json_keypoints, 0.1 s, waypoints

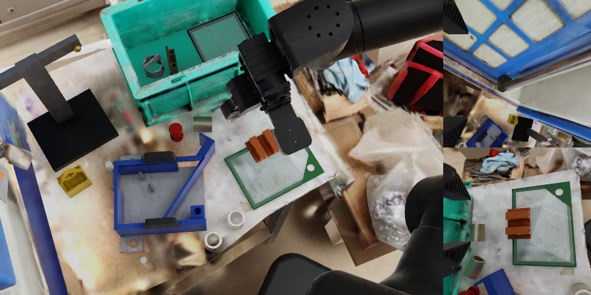R 329 -387 124, 12 -25 -96, 60 79 -13, 60. L 265 227 540, 56 -11 -82, -18 -98 1, 108. Camera 178 19 1032, 16 -31 -94, -88 -47 0
{"right": {"points": [314.4, -357.3, 239.3, 304.7, -419.0, 129.3, 352.5, -355.9, 118.7]}, "left": {"points": [197.6, 240.7, 638.3, 253.8, 164.5, 540.7, 276.2, 290.3, 539.1]}}

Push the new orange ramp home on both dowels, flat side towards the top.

{"right": {"points": [271.7, -342.3, 206.9, 271.8, -403.3, 96.1, 318.5, -338.8, 89.5]}}
